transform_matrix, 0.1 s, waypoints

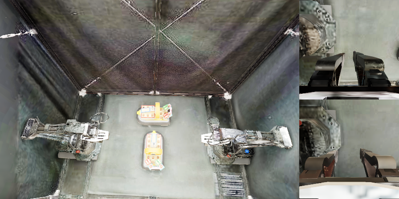R 1 -334 199, -1 0 -100, 0 100 0, 45. L -5 324 214, -1 -5 -100, 2 -100 5, 15. Camera -219 19 1228, 44 2 -90, 3 -100 0
right matrix: -1.000 0.000 -0.009 0.001 0.000 1.000 0.002 -0.334 0.009 0.002 -1.000 0.199; gripper: 0.045
left matrix: 1.000 0.016 -0.007 -0.005 0.016 -0.999 -0.047 0.324 -0.008 0.047 -0.999 0.214; gripper: 0.015

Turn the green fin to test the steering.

right matrix: -1.000 0.008 -0.018 0.001 0.008 1.000 0.003 -0.335 0.018 0.003 -1.000 0.199
left matrix: 1.000 -0.003 -0.002 -0.003 -0.003 -1.000 -0.002 0.334 -0.002 0.002 -1.000 0.200
